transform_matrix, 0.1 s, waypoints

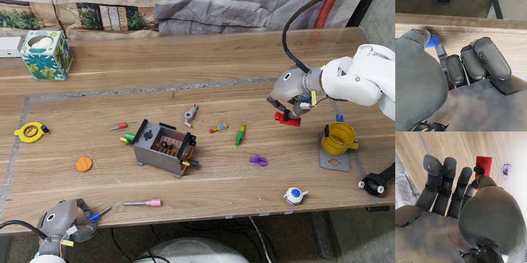R 503 -267 208, -15 9 -98, 89 45 -9, 12, tips -75 152 231, -75 175 228, -92 134 186, -105 129 162, -107 127 139. L 320 247 16, 14 -18 -97, 78 63 0, 12, tips -67 150 216, -67 174 217, -36 153 135, -15 153 131, 1 157 123. Camera 23 -17 876, 55 -3 -84, -5 -100 0
right matrix: -0.431 0.890 -0.146 0.503 0.890 0.447 0.095 -0.267 0.149 -0.089 -0.985 0.208; gripper: 0.012; thumb: -0.075 0.152 0.231; index: -0.075 0.175 0.228; middle: -0.092 0.134 0.186; ring: -0.105 0.129 0.162; little: -0.107 0.127 0.139
left matrix: -0.609 0.781 0.140 0.320 0.759 0.625 -0.182 0.247 -0.230 -0.005 -0.973 0.016; gripper: 0.012; thumb: -0.067 0.150 0.216; index: -0.067 0.174 0.217; middle: -0.036 0.153 0.135; ring: -0.015 0.153 0.131; little: 0.001 0.157 0.123

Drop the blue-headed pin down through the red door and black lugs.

right matrix: -0.414 0.889 -0.195 0.499 0.840 0.455 0.296 -0.259 0.352 -0.041 -0.935 0.198; gripper: 0.000; index: -0.075 0.174 0.228
left matrix: -0.561 0.824 0.081 0.331 0.795 0.563 -0.224 0.236 -0.231 -0.061 -0.971 0.051; gripper: 0.000
